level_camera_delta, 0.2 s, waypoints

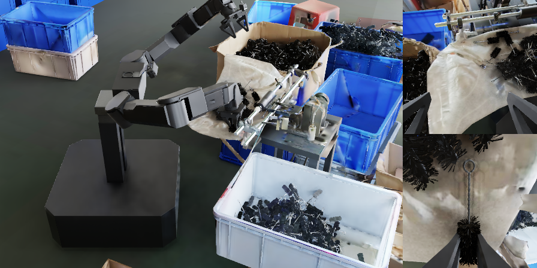R 135 1052 1588, 17 98 -9, 89 -19 -41, 19. L 185 840 2078, 52 74 -42, -64 1 -77, 99. Base. Camera 1095, 0 56 83, 100 0 0

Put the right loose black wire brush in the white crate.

R491450502501500496481 L499501500501501500499 B500500500
